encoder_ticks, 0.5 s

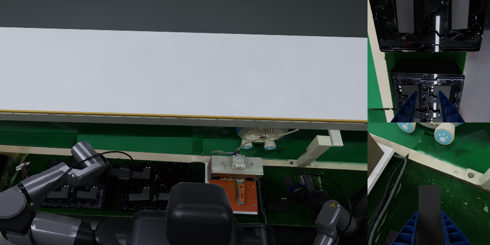R joints 16 -43 -39 -91 100 -74 30, 277 -504 129, 54 25 -80, 42 -91 0, 31. L joints -71 105 -78 -131 -88 -66 -46, 248 341 228, 0 0 -100, -100 -2 0, 29. Camera 8 10 1363, 42 1 -91, 5 -100 1
2234,1562,1600,1018,3187,1204,2385,31,1242,3239,1161,558,1051,1303,1528,29

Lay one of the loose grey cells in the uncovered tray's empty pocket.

2367,1562,1523,768,3021,1184,2407,26,1242,3239,1161,558,1051,1303,1528,29
